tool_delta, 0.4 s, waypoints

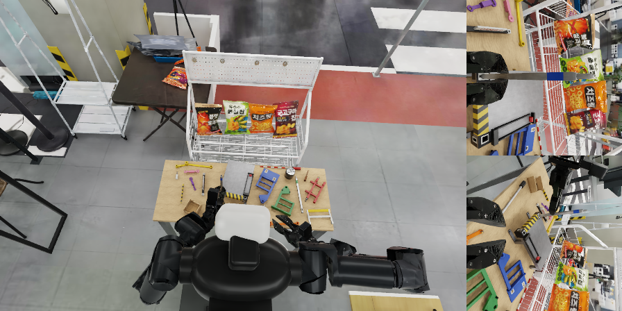R 234 1217 387, -58 42 70, 77 1 63, 23. L -31 1267 567, 20 49 85, 97 0 -23, 10. Camera 1408, 2 85 52, 100 -3 0

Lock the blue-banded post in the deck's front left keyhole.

R500500500500500500501 L490501505499500500490
